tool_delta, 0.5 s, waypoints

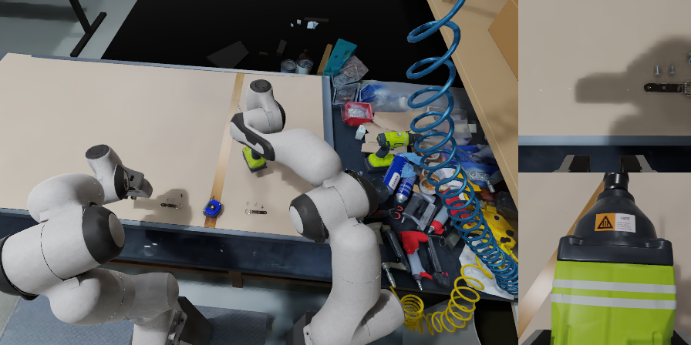R -3 911 787, -7 99 14, 90 1 43, 60. L -475 1001 544, 0 100 0, 100 0 -10, 19. Camera 1154, 2 83 55, 100 -2 0

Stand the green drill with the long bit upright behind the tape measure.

R543435481500502499460 L500500500500500500501
